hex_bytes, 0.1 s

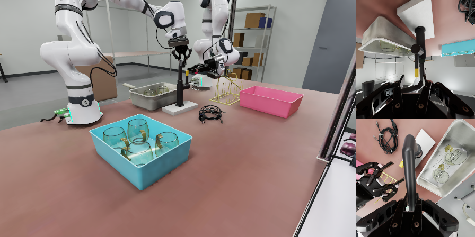R 36 151 1268, 15 96 22, -98 12 14, 27. L 83 190 1193, -91 23 -35, 35 -2 -94, 54. Camera 429, 0 40 91, 100 -1 0

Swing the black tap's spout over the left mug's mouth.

8088617F67D07EE74EAE5800800800800800800614
